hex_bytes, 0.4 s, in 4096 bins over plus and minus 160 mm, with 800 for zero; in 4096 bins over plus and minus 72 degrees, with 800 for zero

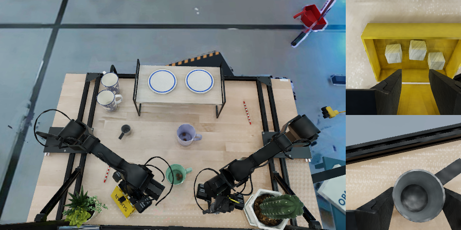R 178 980 10, -16 79 -59, -97 -1 25, 45. L -183 967 55, -33 90 -29, 66 -1 -75, 28. Camera 1026, 0 92 40, 100 0 0

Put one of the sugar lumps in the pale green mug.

7A98098597EF7FA7F33EF72D7FC80A802809803A8B
